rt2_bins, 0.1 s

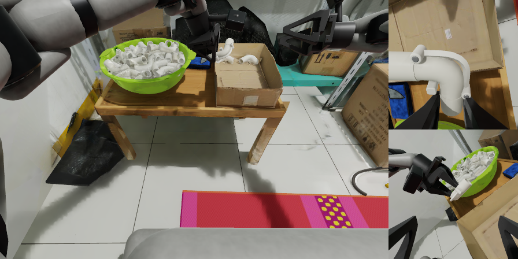R 577 -173 216, 31 94 -12, 76 -32 -57, 89. L 606 7 151, 22 -39 -89, -91 24 -33, 25. Base. Camera 66 59 399, 70 0 -72, 0 -100 0

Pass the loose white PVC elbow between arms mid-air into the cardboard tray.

0 129 135 127 131 131 133 3 128 121 131 115 124 123 215 128 128 128
